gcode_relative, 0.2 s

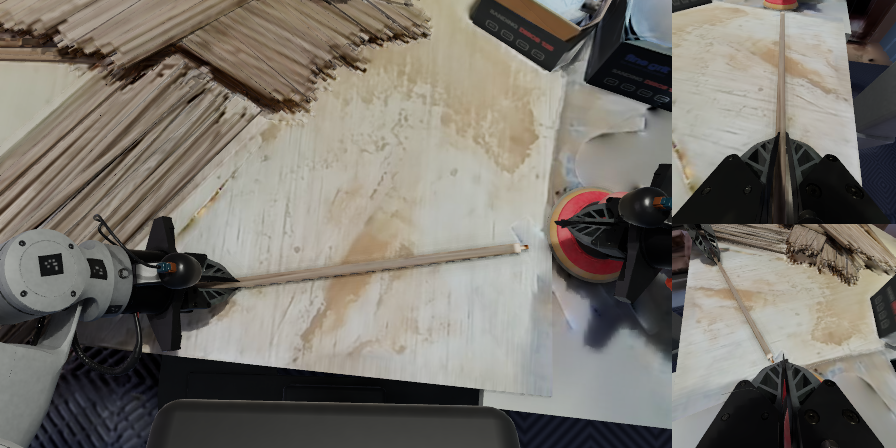R 277 -261 86, 24 57 -78, 93 -38 1, 0. L 208 127 12, 10 -64 -76, -99 -16 0, 11. Camera 110 -3 815, 21 1 -98, 3 -100 0

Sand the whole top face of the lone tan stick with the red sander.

T1 G91 G1 X0.8 Y-1.0 Z1.0 A0.0 B-0.1 C-0.7 S0.0
T2 G91 G1 X0.0 Y0.0 Z0.0 A0.0 B0.0 C0.0 S0.0
